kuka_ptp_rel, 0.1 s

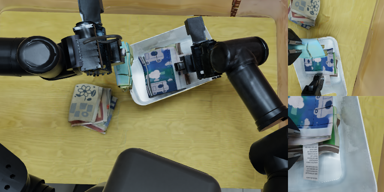R joints -55 -7 69 -55 -79 66 -14, 452 18 76, 4 28 -96, 57 -79 -21, 32. L joints -66 74 -78 -141 159 -7 77, 340 191 316, 21 -10 -97, 48 -85 20, 9. Camera 149 39 1168, 15 6 -99, 36 -93 0

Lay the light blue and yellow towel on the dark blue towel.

R: PTP_REL {A1 0.03, A2 0.32, A3 0.27, A4 0.56, A5 0.38, A6 -0.41, A7 0.51}
R: GRIP(32.0)
L: GRIP(0.0)
